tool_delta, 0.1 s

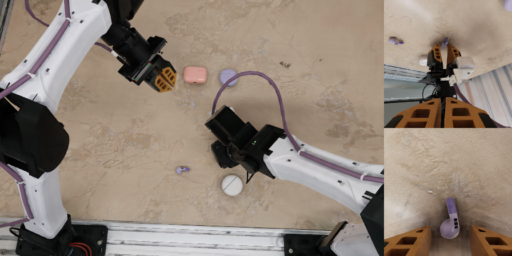R 96 789 209, -13 95 28, 90 -1 43, 32. L -43 618 299, 58 74 -34, 65 -17 74, 0. Camera 802, 1 95 31, 100 -1 0

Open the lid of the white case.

R512500470500501500501 L498493503503498497500
